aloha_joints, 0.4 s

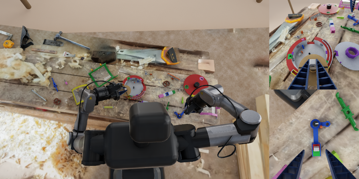R joints -34 -107 55 -118 74 -59 -19, 210 -364 64, -15 18 -97, 78 63 -1, 49. L joints -9 30 0 -121 -103 -75 -39, 353 73 124, 31 -80 -51, -95 -32 -7, 13. Camera -14 33 1271, 30 -2 -95, -5 -100 1
[-0.156, 0.525, 0.002, -2.105, -1.793, -1.305, -0.689, 0.13, -0.585, -1.862, 0.966, -2.056, 1.297, -1.023, -0.339, 0.49]

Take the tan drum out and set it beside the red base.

[0.092, 0.556, 0.205, -2.354, -1.763, -1.399, -0.638, 0.00, -0.585, -1.862, 0.966, -2.056, 1.297, -1.023, -0.339, 0.48]
